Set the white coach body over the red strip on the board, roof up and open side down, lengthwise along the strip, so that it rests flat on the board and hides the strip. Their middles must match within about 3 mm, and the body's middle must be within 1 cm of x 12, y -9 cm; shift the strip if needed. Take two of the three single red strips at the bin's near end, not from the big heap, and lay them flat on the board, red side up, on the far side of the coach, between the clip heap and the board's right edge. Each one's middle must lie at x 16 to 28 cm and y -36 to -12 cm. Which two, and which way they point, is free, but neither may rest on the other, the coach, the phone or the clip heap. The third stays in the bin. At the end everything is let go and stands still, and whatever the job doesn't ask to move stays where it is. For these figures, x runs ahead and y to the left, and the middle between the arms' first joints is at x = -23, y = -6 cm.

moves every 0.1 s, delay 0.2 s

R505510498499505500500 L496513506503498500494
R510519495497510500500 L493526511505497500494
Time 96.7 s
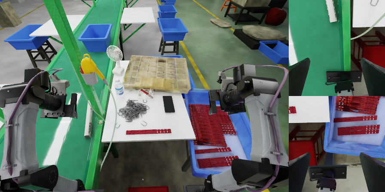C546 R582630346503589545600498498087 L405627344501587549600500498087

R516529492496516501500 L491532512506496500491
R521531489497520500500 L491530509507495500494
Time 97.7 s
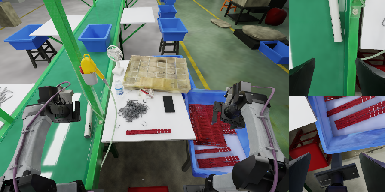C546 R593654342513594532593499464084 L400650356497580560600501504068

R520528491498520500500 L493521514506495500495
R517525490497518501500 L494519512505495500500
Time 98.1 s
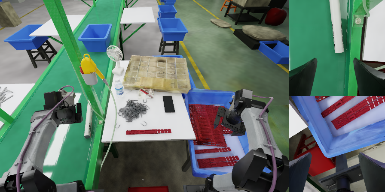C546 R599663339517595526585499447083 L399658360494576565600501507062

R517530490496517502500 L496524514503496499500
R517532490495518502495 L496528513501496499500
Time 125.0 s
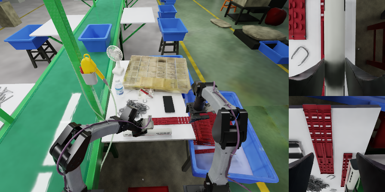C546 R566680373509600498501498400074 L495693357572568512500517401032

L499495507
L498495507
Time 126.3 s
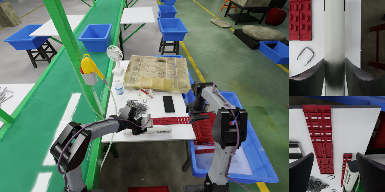C546 R566681373509600497501497400074 L495692359573567513500520402032

L502508497
L503507497
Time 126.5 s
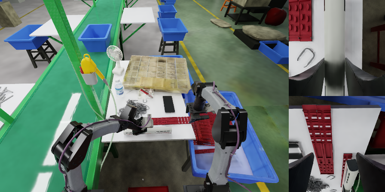C546 R566681373509600497501497400074 L496693360574566514500520402032

L505504497
L507503498
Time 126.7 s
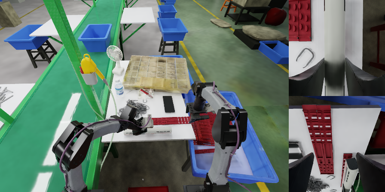C546 R566681373509600497501497400074 L496694360573567513500519402032

L509501499
L507503499500499502490
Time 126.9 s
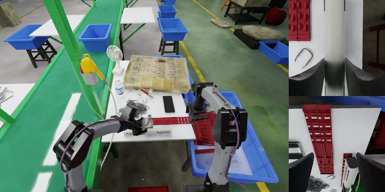C546 R566681373509600497501497400074 L496695360573567513500519402032

L506505498500499504490
L504504500500499504490
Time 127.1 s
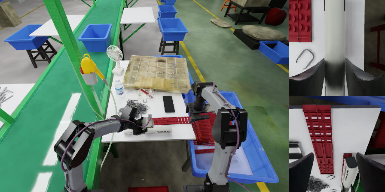C546 R566681373509600497501497400074 L496695361573567513500519402032

L503504501500498503490
L501503503
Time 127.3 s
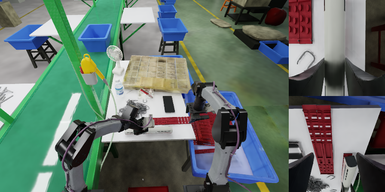C546 R566681373509600497501497400074 L497695361573567513500520402032

L501503503
L501504504497499502490
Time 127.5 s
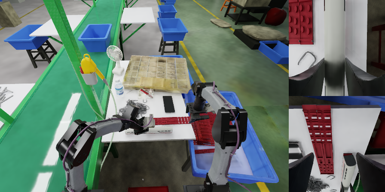C546 R566681373509600497501497400074 L497695362572568514500520402032

L500504503495499502490
L500506501491500502490
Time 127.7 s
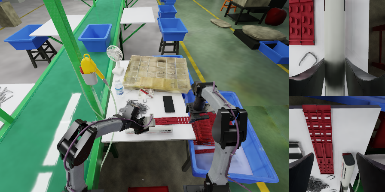C546 R566681373509600497501497400074 L498695363572568514500520402032

L500505502487500501490
L500504503485499500490
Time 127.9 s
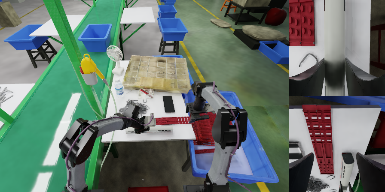C546 R566681373509600497501497400074 L498696363571569512499517402032

L500505502484499499490
L499504496488499499490
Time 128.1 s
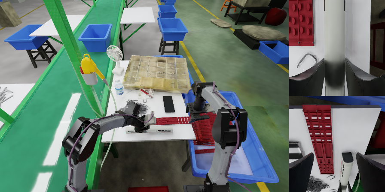C546 R566681373509600497501497400074 L498696364571570507499511401032

L498503492493499499490
L497504488496500500490
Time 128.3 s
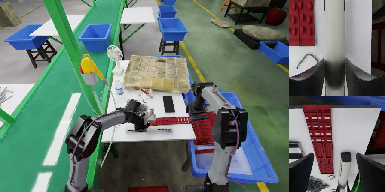C546 R566681373509600497501497400074 L498697365571570502499504400032

L496504485496500501490
L496505484496500501490
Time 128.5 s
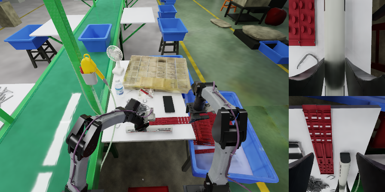C546 R566681373509600497501497400074 L498696365572570501500502400032

L496505483496500501490
L496504483496500501490
L496503483496500501490
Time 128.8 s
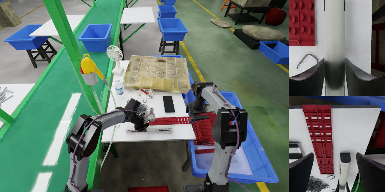C546 R566681373509600497501497400074 L498697365572570501500502400032

L496503484496499501490
L496504484496499501490
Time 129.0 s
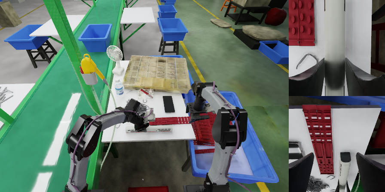C546 R566681373509600497501497400074 L498697365572570501500502400032

L496503484496499501490
L496503484495499501490
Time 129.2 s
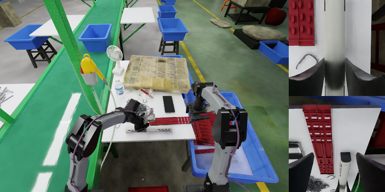C546 R566681373509600497501497400074 L498697365572569502500503400032

L496504488496499501490
L497503493
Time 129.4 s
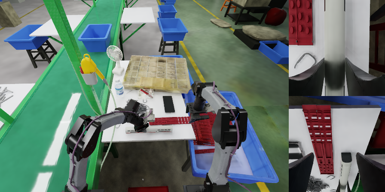C546 R566681373509600497501497400074 L498697364572569501500502400032

L498503495
L499503497
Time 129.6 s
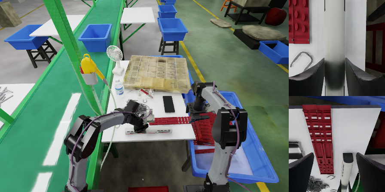C546 R566681373509600497501497400074 L497697362572569500501500400032

L499503498
L499503498
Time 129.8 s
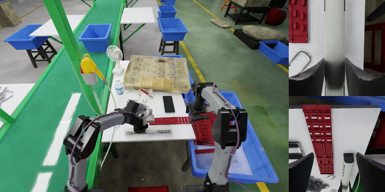C546 R566681373509600497501497400074 L497697362572569500501499400032

L499503499
L500503499
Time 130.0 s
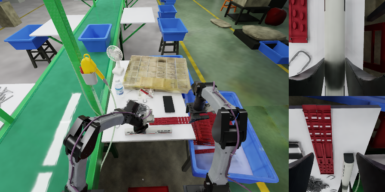C546 R566681373509600497501497400074 L497697362572569500501499400032

L500503499
L499503499
L500503499
L500502500
L500502499
L500502500
L500502500
L500502500500500501535
L500502500500500501535
L500501500500500501529
L501497505
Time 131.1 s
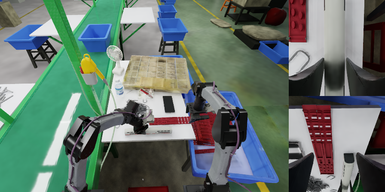C546 R566681373509600497501497400074 L496698361571570500501498400050

L501496505
L501496505
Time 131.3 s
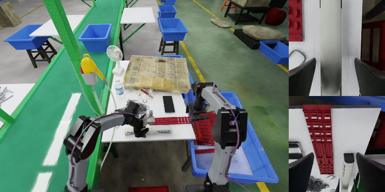C546 R566681373509600497501497400074 L496698360570571499501498400066

L502496504
L502496504
L503496503
L504489505501501498510
L505480506501501498510
L506475507501501498515
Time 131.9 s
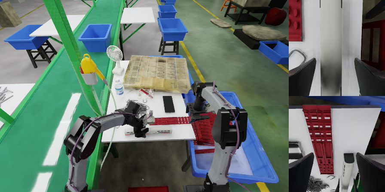C546 R566681373509600497501497400074 L496698360570571499501498400068

L506473507502501498510
L503465505502501498508
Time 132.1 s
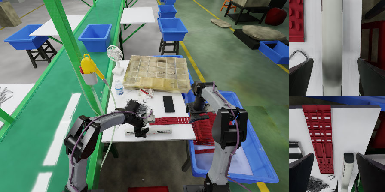C546 R566681373509600497501497400074 L497696361570571498501497400077

L500458503502501498500
L493449499504501497500
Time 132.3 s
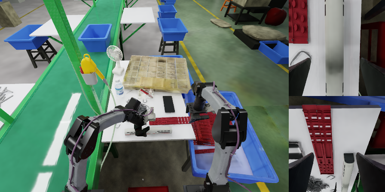C546 R566681373509600497501497400074 L497693361570572498501496400085

L486440496506501496500
L476444491507500495500
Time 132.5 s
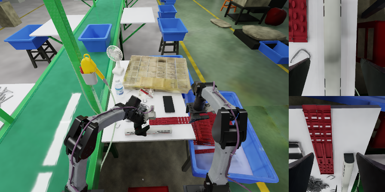C546 R566681373509600497501497400074 L497689360568573495501493400086

L471451490509500494500
L464465483507501495500
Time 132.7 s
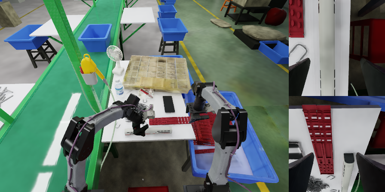C546 R566681373509600497501497400074 L494683358568573495501492400086

L472484483503501498500
L472491482502502499500
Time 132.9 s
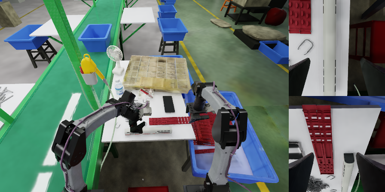C546 R566681373509600497501497400074 L490675358570571499502497400086

L471493479
L468490478503501499500
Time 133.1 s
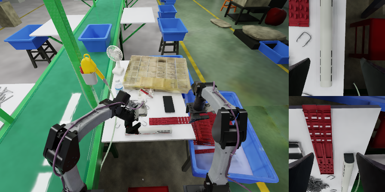C546 R566681373509600497501497400074 L485673355571571499502497400086

L472486482505501497500
L477488484504502497500
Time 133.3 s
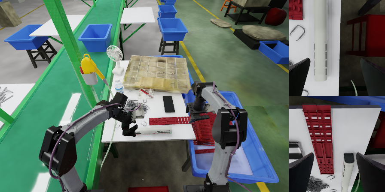C546 R566681373509600497501497400074 L481674352570572498502495400086

L480492485503502498500
L484495487502502499500
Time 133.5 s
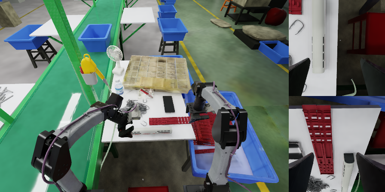C546 R566681373509600497501497400074 L476671350570571500502497400086

L486495488
L488494490502501498500
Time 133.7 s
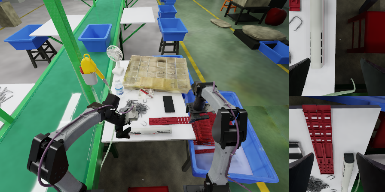C546 R566681373509600497501497400074 L474671348571571499502497400086

L488495490502501498500
L488495489
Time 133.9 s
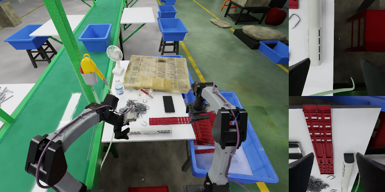C546 R566681373509600497501497400074 L472671347570571499502497400086

L489495489
L490495490
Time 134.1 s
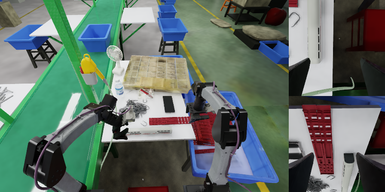C546 R566681373509600497501497400074 L471670347571571499502497400086

L493496492
L495497493
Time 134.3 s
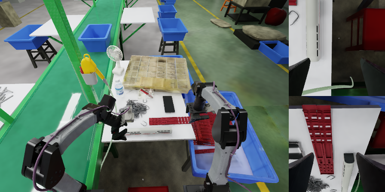C546 R566681373509600497501497400074 L470670346571571499501497400086

L496498493
L496498493
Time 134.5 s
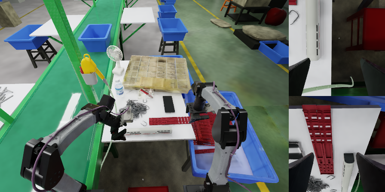C546 R566681373509600497501497400074 L469670345571571499501498400086

L496497494
L497496496
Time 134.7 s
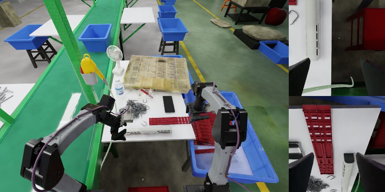C546 R566681373509600497501497400074 L469670345571571499501497400086

L498498498
L499500498
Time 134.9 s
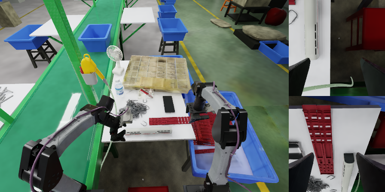C546 R566681373509600497501497400074 L468669344571570499501498400086

hold
hold
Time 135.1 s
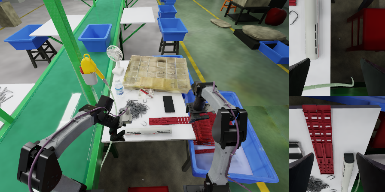C546 R566681373509600497501497400074 L468669344572570500501499400086

hold
hold
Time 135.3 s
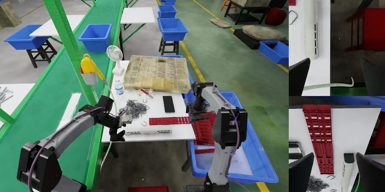C546 R566681373509600497501497400074 L468669344572570500500499400086

hold
hold
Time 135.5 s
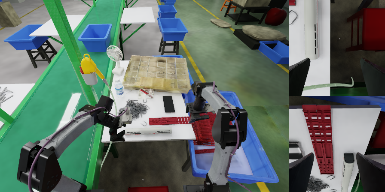C546 R566681373509600497501497400074 L468669344572570500500499400086

hold
hold
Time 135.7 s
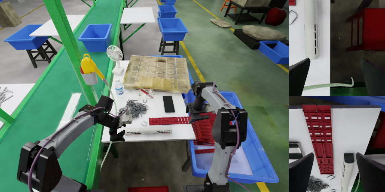C546 R566681373509600497501497400074 L468669344572570500500499400086

hold
hold
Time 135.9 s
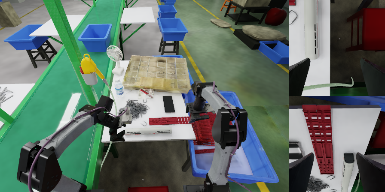C546 R566681373509600497501497400074 L468669344572570500500499400086

hold
hold
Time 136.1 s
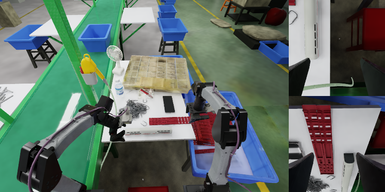C546 R566681373509600497501497400074 L468669344572570500500499400086

hold
hold
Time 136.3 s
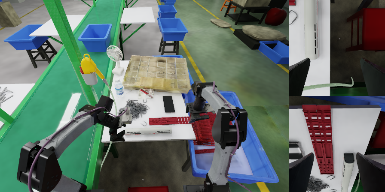C546 R566681373509600497501497400074 L468669344572570500500499400086

done
